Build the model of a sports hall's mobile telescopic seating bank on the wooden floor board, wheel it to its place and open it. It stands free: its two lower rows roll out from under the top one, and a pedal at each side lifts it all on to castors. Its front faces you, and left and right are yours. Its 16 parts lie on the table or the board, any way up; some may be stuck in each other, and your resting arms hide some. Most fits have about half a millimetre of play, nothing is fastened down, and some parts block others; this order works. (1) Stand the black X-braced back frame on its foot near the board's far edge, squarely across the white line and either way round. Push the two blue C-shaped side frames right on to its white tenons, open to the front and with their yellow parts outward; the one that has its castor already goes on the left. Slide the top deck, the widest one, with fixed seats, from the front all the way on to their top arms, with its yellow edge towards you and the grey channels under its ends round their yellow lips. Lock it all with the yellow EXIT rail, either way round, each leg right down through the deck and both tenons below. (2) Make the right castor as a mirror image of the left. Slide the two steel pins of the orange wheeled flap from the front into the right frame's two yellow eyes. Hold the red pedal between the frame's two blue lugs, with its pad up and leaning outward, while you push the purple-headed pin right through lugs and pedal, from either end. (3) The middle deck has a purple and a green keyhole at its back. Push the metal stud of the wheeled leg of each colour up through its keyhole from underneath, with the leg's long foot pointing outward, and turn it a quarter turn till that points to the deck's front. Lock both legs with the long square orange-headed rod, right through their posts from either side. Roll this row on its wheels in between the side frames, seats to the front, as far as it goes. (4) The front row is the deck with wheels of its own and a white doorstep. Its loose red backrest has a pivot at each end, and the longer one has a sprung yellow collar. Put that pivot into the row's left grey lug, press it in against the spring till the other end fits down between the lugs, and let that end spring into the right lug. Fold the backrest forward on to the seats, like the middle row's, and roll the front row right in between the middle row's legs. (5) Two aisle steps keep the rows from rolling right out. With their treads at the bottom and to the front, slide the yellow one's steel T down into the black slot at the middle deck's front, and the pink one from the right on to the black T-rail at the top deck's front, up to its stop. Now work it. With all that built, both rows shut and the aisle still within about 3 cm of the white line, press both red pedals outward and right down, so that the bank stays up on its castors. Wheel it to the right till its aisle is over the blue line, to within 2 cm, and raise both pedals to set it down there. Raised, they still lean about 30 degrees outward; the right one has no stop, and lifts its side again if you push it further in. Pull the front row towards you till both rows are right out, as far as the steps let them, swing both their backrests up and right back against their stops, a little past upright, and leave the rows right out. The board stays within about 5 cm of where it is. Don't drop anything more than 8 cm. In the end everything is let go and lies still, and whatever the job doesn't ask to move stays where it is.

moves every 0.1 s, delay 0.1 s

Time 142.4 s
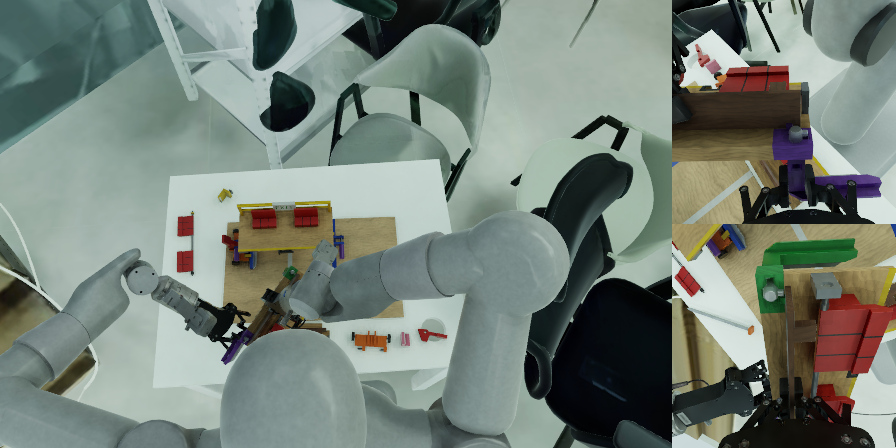C567 R465764312463592511580538453004e550649298 L449782301576559473454519413014e369702260

L499500500504482493490
L499500500504482493490
L499500499504482493490
L499500499504481493490
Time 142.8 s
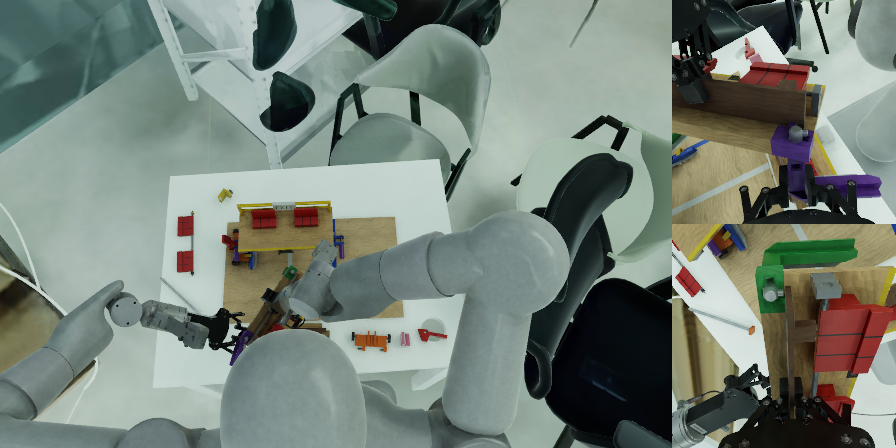C567 R465764312463592511580538453004e550649298 L449781302586551497480529406014e366702246

L499500499504481494490
L499500499504482494490
L499500499504482493490
L498500499504482493490
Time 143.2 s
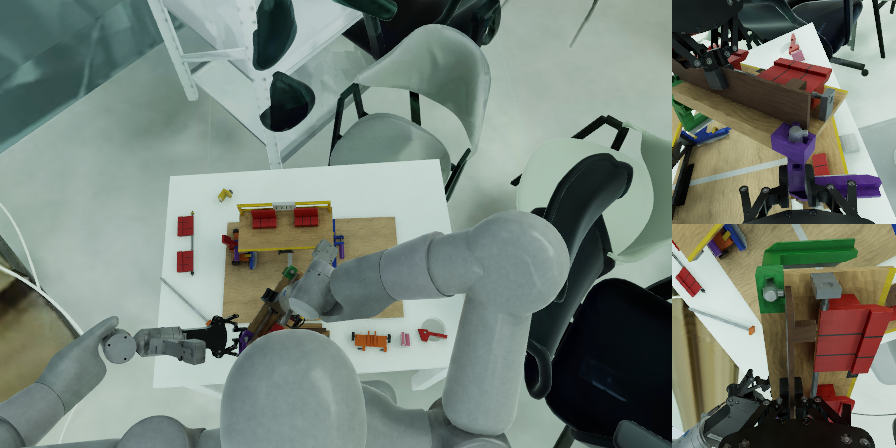C567 R465764312463592511580538453004e550649298 L449781302587542524508536407014e365701235

L498500499503482493490
L499500499503482494490
L499500499504482494490
L499500499504482493490
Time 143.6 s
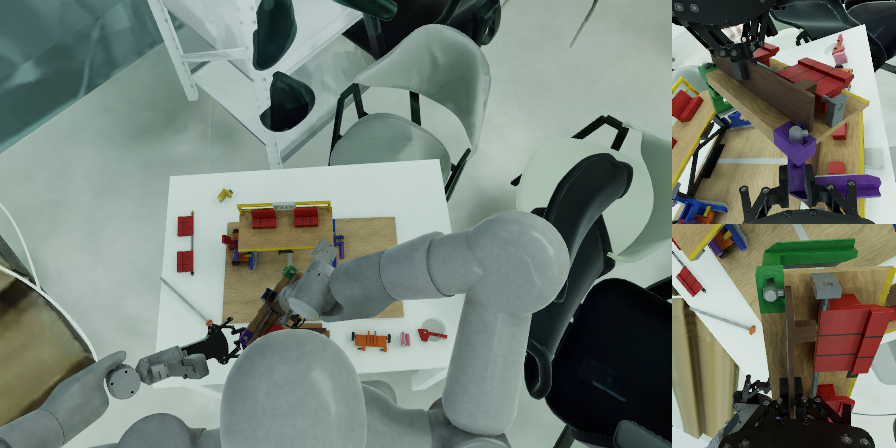C567 R465764312462592511580538453004e550649298 L449781302583533545532540414014e365700230

L499500498503482493490
L500501498503482493490
L500501499504483494490
L500501499504483494490
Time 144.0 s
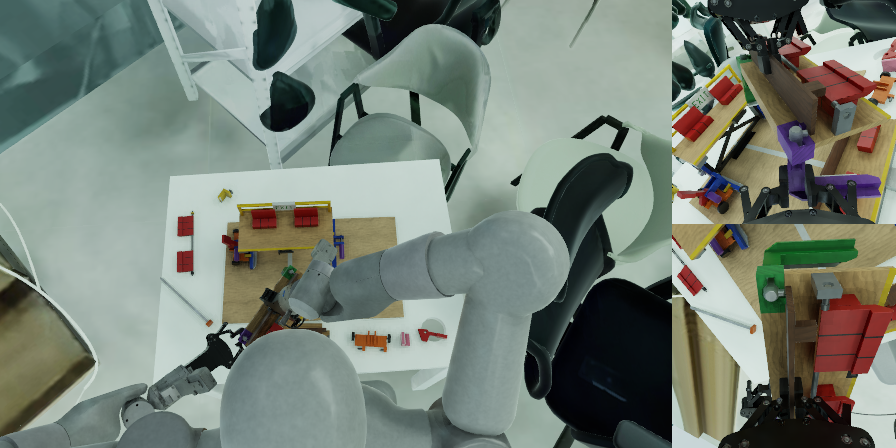C567 R465764312462592511580539453004e550649298 L448781303570522568557541428014e365702233

L500501498503483493490
R501501499 L501502498503483493490e504528517
R502502499 L501502498504483493490e506533512
R502502499 L501502497502490496490
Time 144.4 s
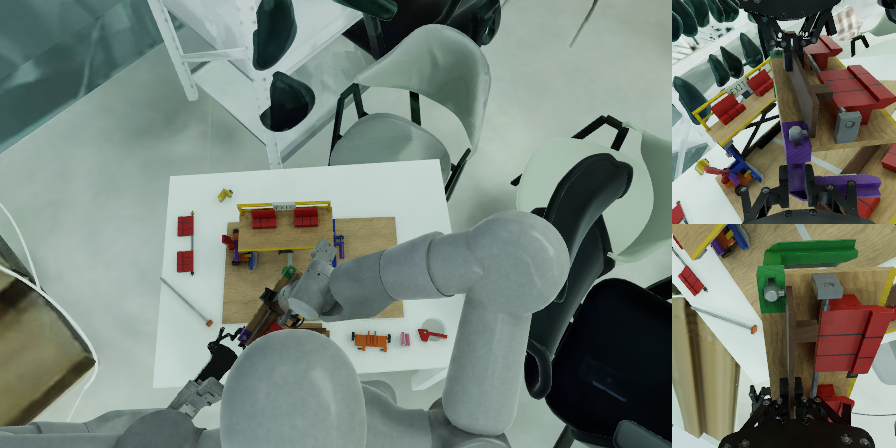C567 R465763312462592511579539453004e550649298 L448780303552511585576538448014e366710241

R502502499 L502502497
hold
hold
hold
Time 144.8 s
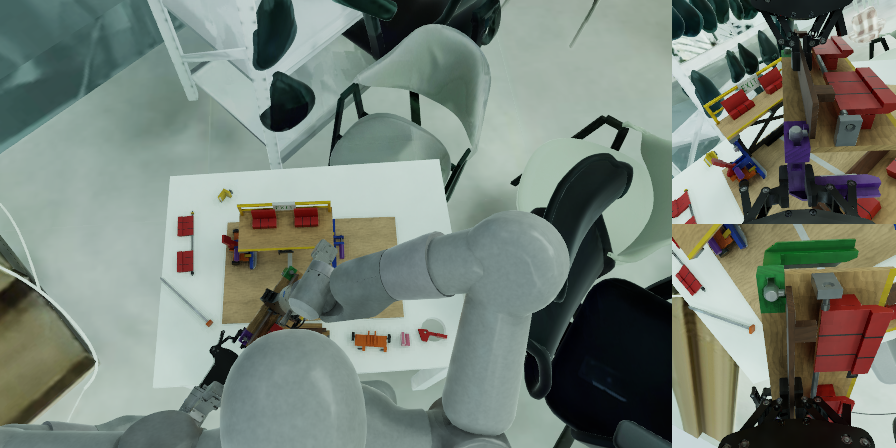C567 R465764311462592511580538453004e550649298 L448781302548509587580537453014e367715242

L499500500500500500514
L499500500500500500509
L499500500500500500507
R500499502
R500499502
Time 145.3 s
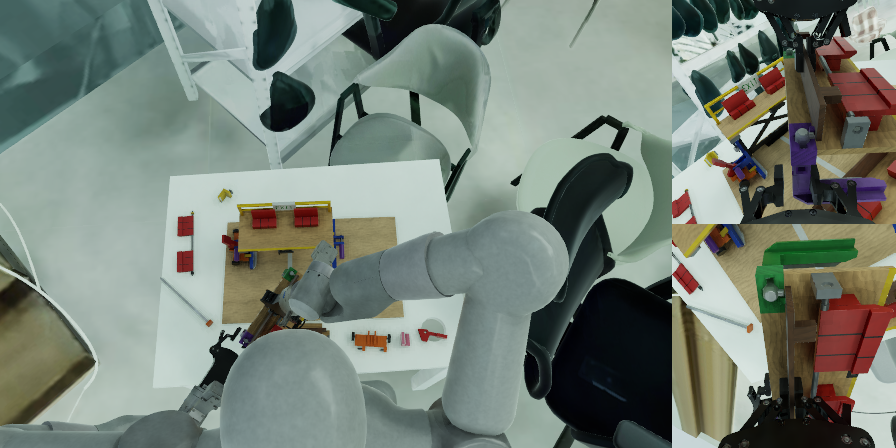C567 R465764311462592510580538453004e550649298 L448781303548509588580537453023e366714241

R500499502
R500499502 L493499487
R500499502 L485498475
R500499502 L474500477
Re507507506 L467502484498499499500
Re509509507 L473502491
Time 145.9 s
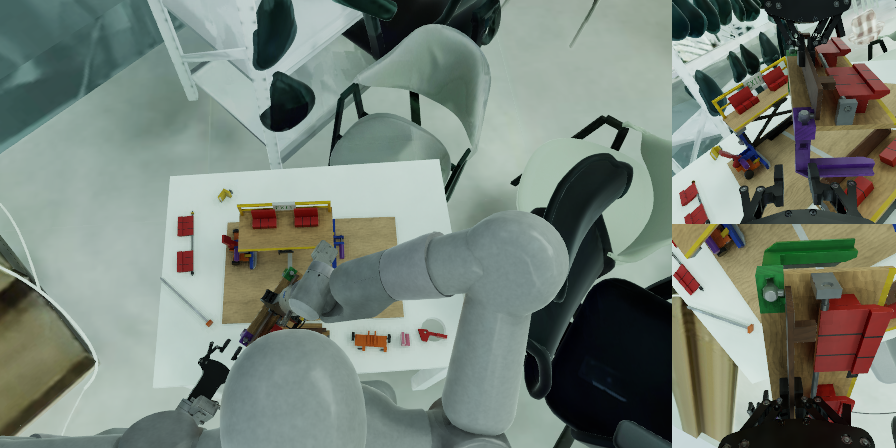C567 R466764312463592511580538454004e550650299 L439779295548508588581535453023e366710238

R499500506496507501497 L480507506497496494518
R501500514493514500497 L483510519494494488518
R501499519492517500497 L487512527493494485513e502513507
R500499518492517500497 L491511528494494485500
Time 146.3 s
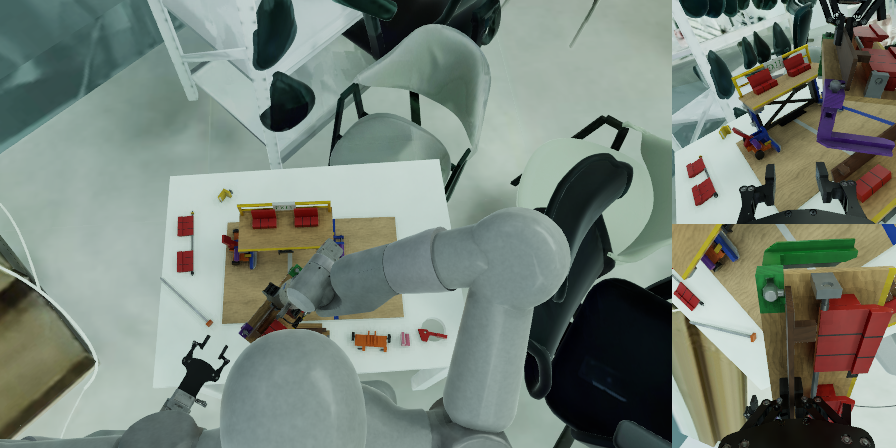C567 R466764316465593509572533438004e552653302 L431783301541508591589519458040e366710238

R500501518492517499497 L493512527494494485500
R500503518492516499497 L494513527493494485500
R500508518493516500497e501517512 L493511529494494485500
R501512518492517500497e501521514 L494511528494495485500
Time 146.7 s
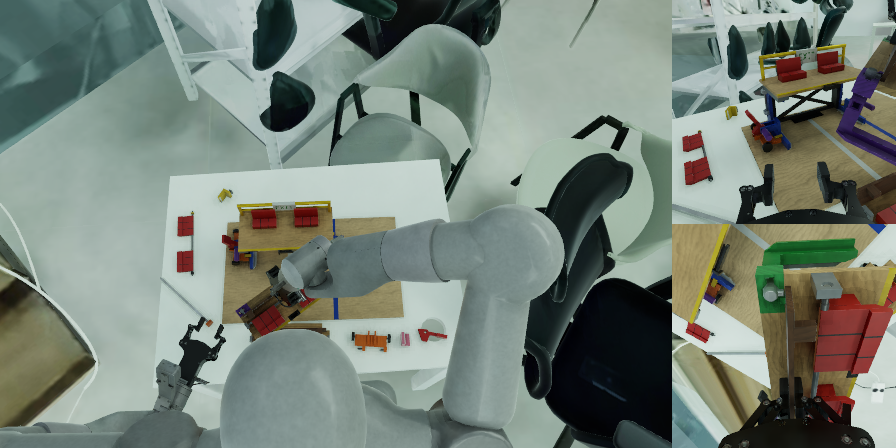C567 R467765322469595507557525422004e552657304 L427788311534509594594498466041e367715242

R500518516491517500497 L494512527493494486500
R500522517492517499497 L495511526493493486500e504509509
R501529516492517499497 L497511521492492488500e503508503
R502533516492516499497 L495511517491491489500
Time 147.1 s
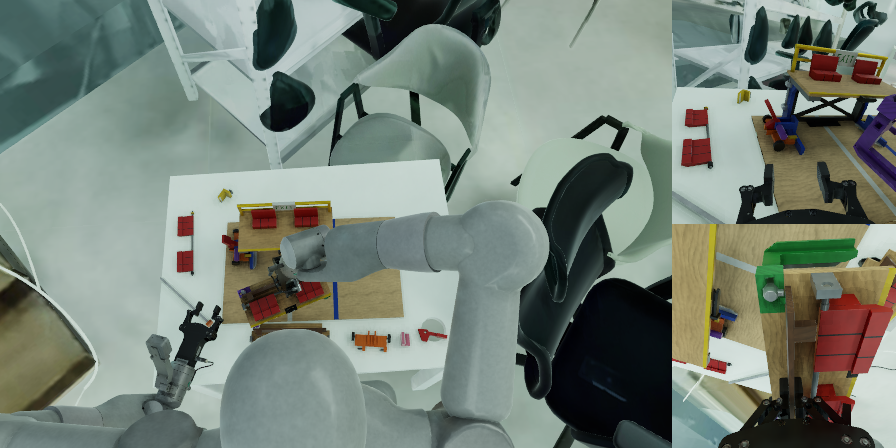C567 R467773330471596504533514407004e551666310 L422793323524513596594473481041e368719247

R501522509495509499497 L500506508494495494500
R500522509495510499497e501526511 L502505505494495496500
R500527513493514500497e500534512 L499510505489491495500
R500522508494510501497 L502505504493494496500e500502493
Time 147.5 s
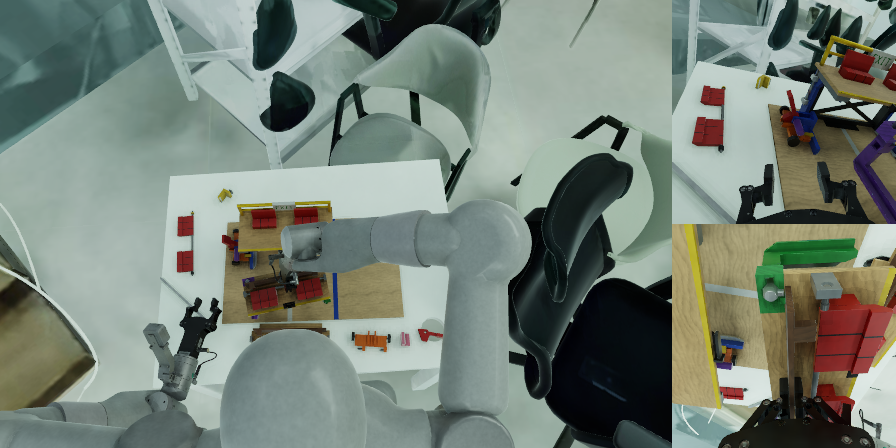C567 R468782335474596502519507402004e549674314 L420797326516522596593464493041e368719248

R501523506496508500497 L503503501493493498500e499503491
R501530508495509499497 L499509496488490499500
R501524504496506499497 L502505497492494499500
R499510499e502514503 L502503496493493500500
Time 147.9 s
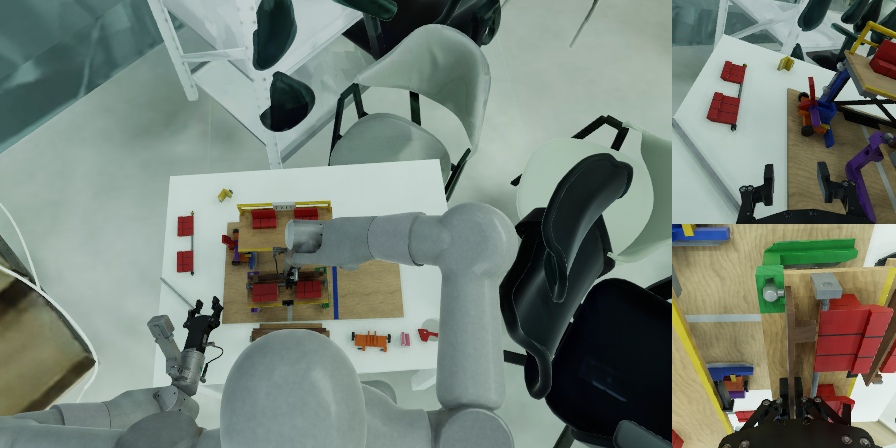C567 R468793339474597498505500400004e548683316 L421799326505534594592461510041e368720246

R498501499e505509502 L501507493488490501500
L506506492487490500500
L505505493487489501500
L505506493486489501500
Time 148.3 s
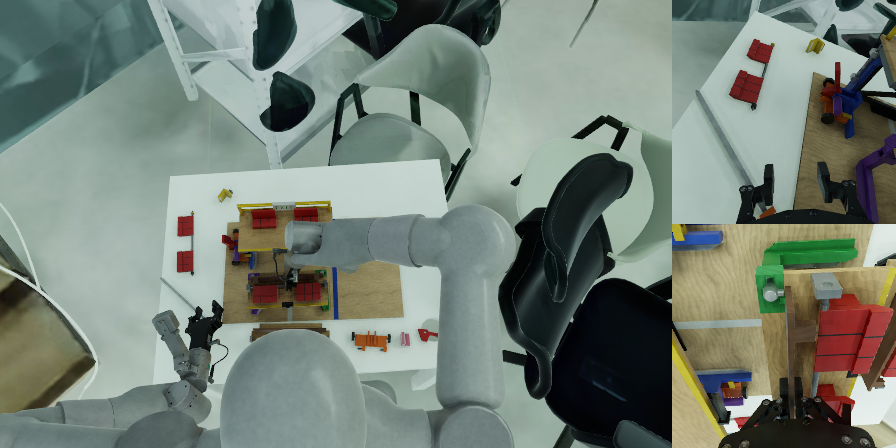C567 R468793338474597498505500400004e548686317 L419803323491549586589466529041e369721248

L506505493487490501500e505511507
L505505493487490501500e506513508
L505507491486489500500
L506505493487489501500
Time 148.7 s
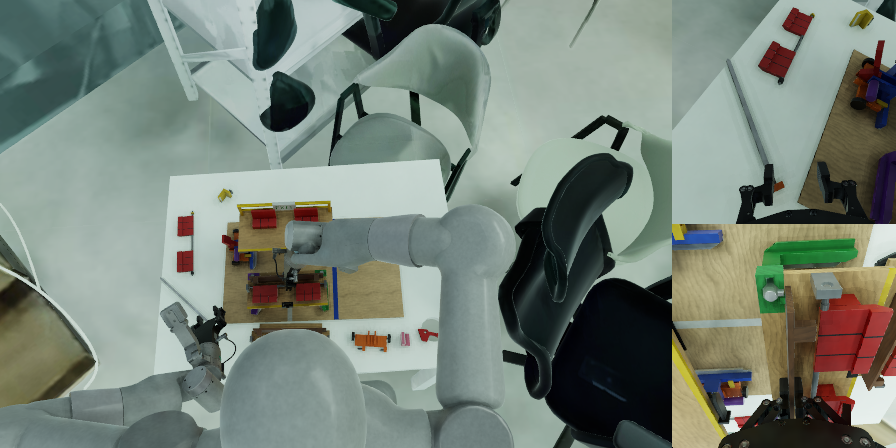C567 R468793338474597498505500400004e549687317 L420807318474568569582478553041e371725252

Re505506501 L506505494488489501500
Re505507501 L505505495488492498500
L502500499494495502500
L503497503500498503500e530452587
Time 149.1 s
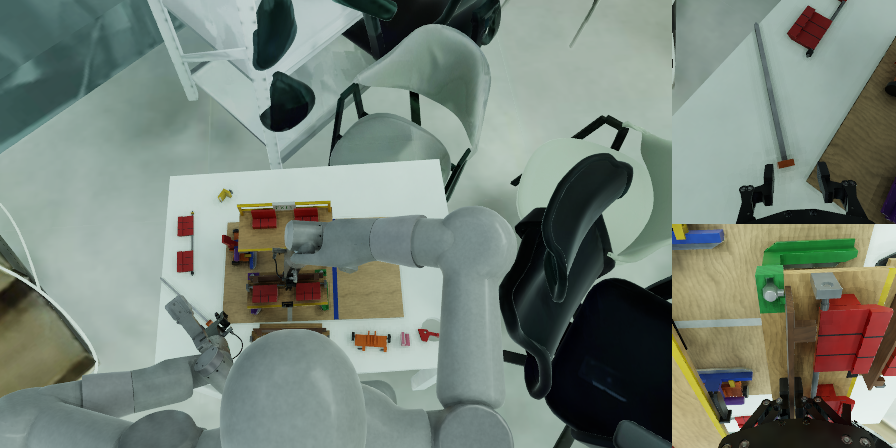C567 R468793339474597498505500400004e550688317 L421809315469578554575485565041e374725260

L501497503498497505500e534457578
L496496505496496506500e528470551
L498498504494495504500
L501503498492494502500
